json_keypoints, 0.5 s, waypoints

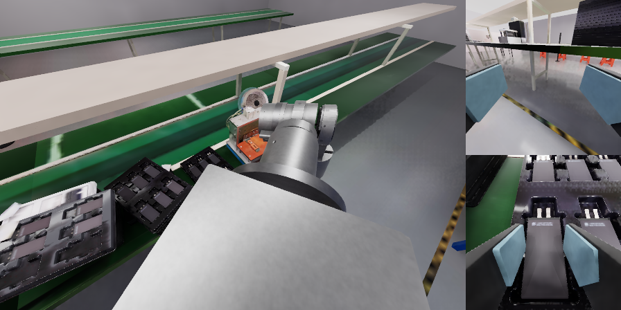R 299 -401 34, 65 -29 -70, -41 -91 -1, 41. L 330 399 -23, 100 0 -2, 0 -100 1, 82. Base. Head -67 50. Camera 38 -57 784, 25 -60 -76, -92 -39 1
{"right": {"points": [220.8, -366.1, 118.7, 311.3, -372.8, 34.4, 286.1, -428.4, 34.0]}, "left": {"points": [210.4, 399.2, -20.7, 330.4, 348.1, -22.7, 330.4, 450.1, -23.9]}, "base": [0.0, 0.0, 0.000], "head": [-1.166, 0.877]}

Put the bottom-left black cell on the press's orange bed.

{"right": {"points": [221.2, -367.3, 137.0, 310.7, -376.9, 53.0, 288.0, -427.1, 52.7]}, "left": {"points": [210.5, 399.3, -20.5, 330.3, 348.0, -22.5, 330.5, 450.0, -23.8]}, "base": [-0.1, 0.0, 0.000], "head": [-1.164, 0.877]}
